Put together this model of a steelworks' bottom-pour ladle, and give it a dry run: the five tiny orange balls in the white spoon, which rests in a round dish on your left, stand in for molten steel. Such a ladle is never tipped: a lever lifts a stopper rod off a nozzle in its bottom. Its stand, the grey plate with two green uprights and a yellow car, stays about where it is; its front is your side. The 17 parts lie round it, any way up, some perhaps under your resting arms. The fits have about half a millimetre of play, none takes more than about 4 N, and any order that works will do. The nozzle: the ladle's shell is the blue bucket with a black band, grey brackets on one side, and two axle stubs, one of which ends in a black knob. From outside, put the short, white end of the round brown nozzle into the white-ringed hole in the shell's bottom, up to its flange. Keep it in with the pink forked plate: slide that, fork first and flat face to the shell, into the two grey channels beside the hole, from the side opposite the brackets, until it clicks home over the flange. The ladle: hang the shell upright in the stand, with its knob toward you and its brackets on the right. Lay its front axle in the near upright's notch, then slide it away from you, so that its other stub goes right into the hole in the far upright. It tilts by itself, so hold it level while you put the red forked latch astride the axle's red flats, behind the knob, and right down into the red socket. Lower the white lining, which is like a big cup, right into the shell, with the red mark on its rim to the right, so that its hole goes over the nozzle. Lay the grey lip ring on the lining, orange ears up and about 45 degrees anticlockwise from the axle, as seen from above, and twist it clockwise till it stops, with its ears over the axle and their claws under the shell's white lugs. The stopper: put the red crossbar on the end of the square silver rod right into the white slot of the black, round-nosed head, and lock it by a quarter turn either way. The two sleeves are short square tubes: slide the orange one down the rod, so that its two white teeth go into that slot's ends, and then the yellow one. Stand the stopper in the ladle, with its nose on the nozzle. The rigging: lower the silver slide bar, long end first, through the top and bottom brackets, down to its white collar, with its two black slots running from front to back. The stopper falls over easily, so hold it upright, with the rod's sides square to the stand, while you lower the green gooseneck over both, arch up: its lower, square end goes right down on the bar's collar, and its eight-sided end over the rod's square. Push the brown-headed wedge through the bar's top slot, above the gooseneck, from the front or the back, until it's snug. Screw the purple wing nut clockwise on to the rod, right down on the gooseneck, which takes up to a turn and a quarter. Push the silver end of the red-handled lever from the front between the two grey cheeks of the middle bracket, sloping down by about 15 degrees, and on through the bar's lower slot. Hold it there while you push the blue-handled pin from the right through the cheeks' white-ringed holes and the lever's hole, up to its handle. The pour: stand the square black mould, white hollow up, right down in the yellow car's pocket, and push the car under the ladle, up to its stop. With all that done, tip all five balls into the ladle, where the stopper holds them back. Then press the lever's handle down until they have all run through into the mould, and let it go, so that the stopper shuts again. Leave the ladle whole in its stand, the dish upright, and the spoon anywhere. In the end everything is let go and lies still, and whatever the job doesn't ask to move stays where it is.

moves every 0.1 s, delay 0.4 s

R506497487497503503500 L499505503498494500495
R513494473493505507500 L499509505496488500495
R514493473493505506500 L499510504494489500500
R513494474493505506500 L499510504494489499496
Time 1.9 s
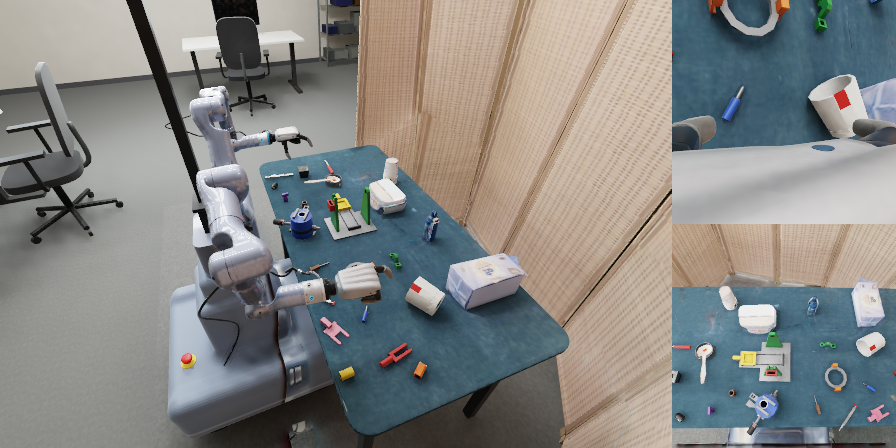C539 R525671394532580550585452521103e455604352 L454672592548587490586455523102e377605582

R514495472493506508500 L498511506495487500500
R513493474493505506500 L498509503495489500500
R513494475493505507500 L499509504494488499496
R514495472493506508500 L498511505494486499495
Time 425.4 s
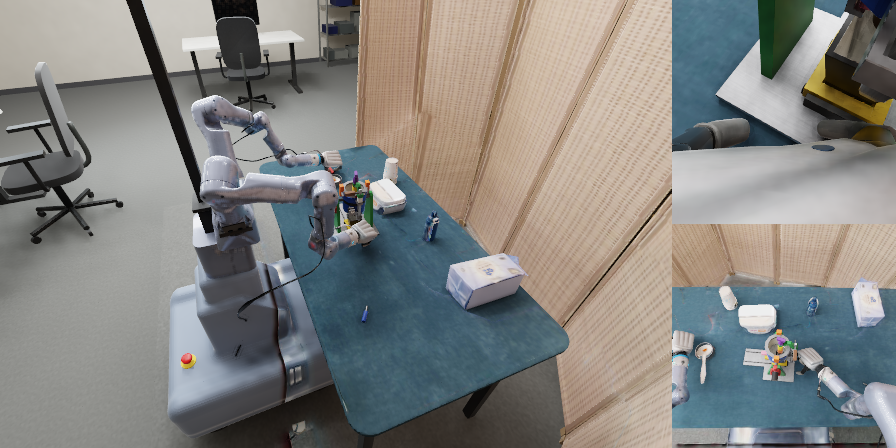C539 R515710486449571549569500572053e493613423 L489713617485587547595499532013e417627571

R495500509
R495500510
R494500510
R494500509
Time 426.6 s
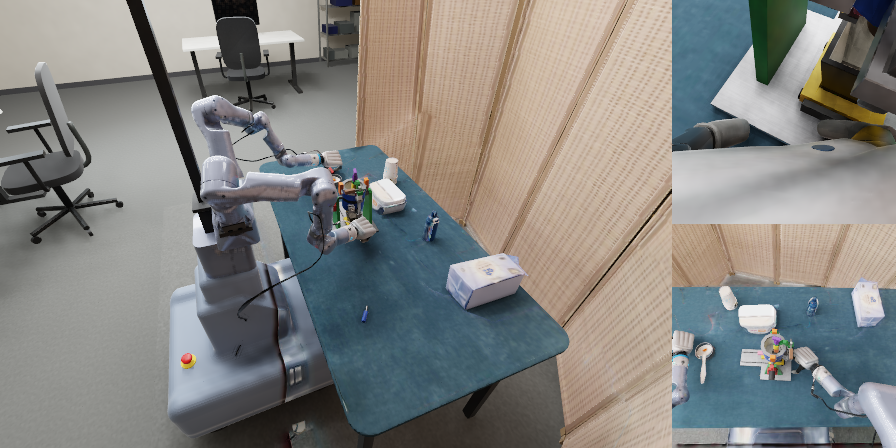C539 R514710491450571549570500571053e492613426 L489713617485587547595499532013e417626571

R495500504
R495500504
R498499493 L500488499
R501497483 L500475498
R505495474 L499471488499505500493
R508492472 L497476476498509500493
R506492474 L494481473498510501493
R504494473498503500500 L493484472498510502493
R503496470496507500500 L493486470498511502493
R503496468496508500500 L493488467498511501493
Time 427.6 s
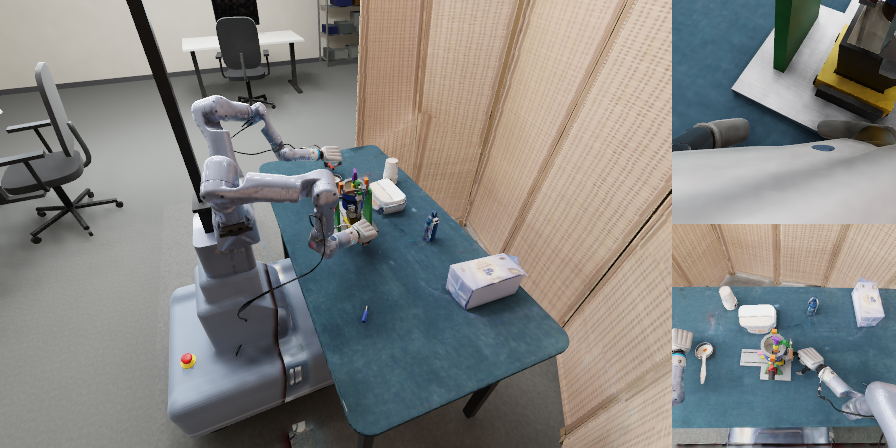C539 R515708484449571549569500572053e493612422 L489704613486587547596500527013e415618576

R503498480498505500500 L495492482499506500493
R501499481497506499494 L495494481499506501493
R500500475495509498494 L493493473498509502493
R501500469495512499500e500496486 L492492465497512502493
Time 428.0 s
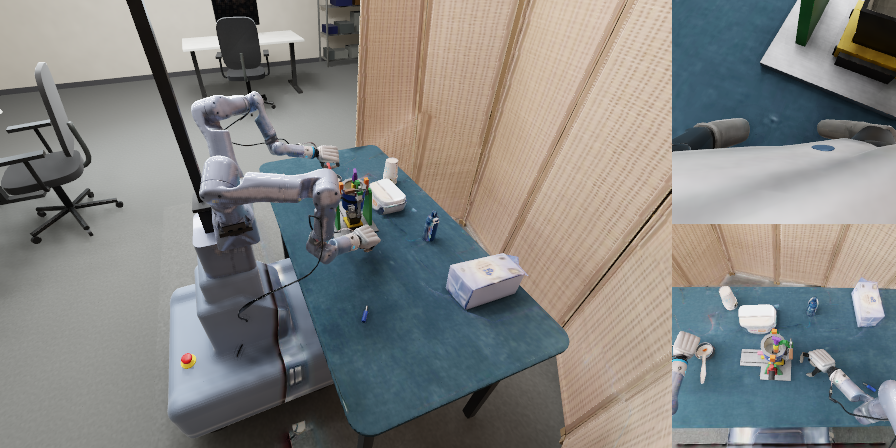C539 R517705473452573549573502568053e494608417 L487698600491589545599503512013e411610580

R501500481497508500500e500498489 L494495480499507501493
R502499482498507500495 L494497480499506501493e502493500
R501498476496509499495 L493496472498509501493e502491500
R501499468495512498500 L493494464497511501493
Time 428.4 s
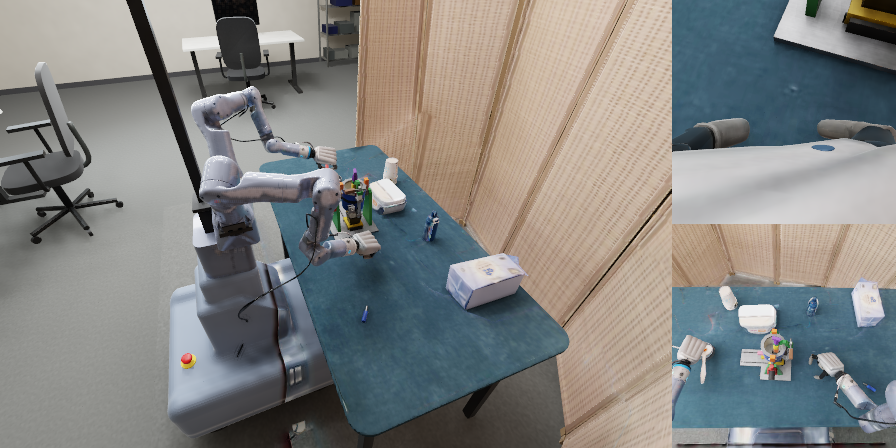C539 R517705463459577550580504560053e495606414 L485695590495590544600505501013e409605581

R501500481497507499500 L496495479499507500493
R501500481497507499495 L496496479499507500493
R501499474495509499495 L493496472498509501493
R501500469495512499500 L491496465497511502493
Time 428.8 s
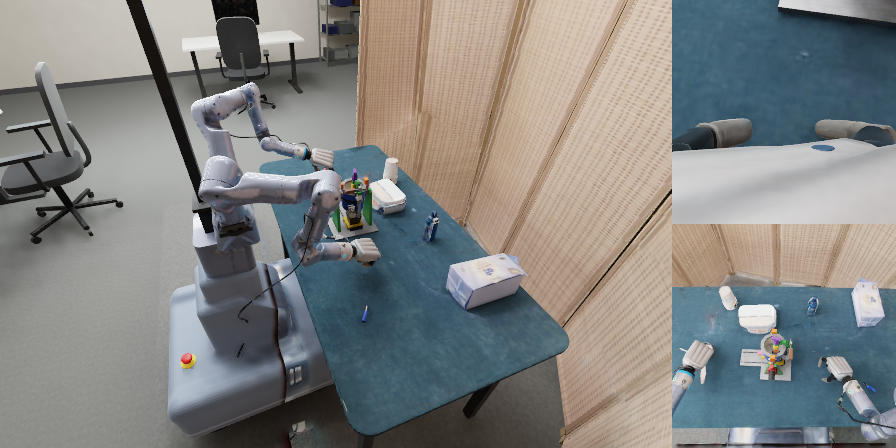C539 R518705454466580550587506549049e495605410 L482694579499591541599507489013e409602582

R502499482497507499500 L495498479498506501493
R500500482497507499495 L495498479498506501493
R500500475496509499494 L493497471498509501493
R500500469495511499500 L491496463497512502493
